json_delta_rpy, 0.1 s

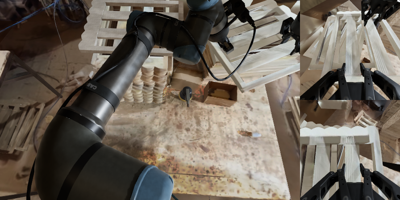R 677 -299 296, 12 -27 -96, -91 -42 0, 50. L 677 -52 297, 24 -53 -81, -91 -42 0, 50. Camera 194 203 829, 40 4 -91, 5 -100 -2

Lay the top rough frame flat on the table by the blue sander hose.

{"right": {"position": {"x": -5.8, "y": 1.4, "z": 0.3}, "rotation": {"roll": 0.0, "pitch": 0.2, "yaw": -0.2}, "grip": 0.12}, "left": {"position": {"x": -5.1, "y": 0.9, "z": 0.0}, "grip": 0.12}}
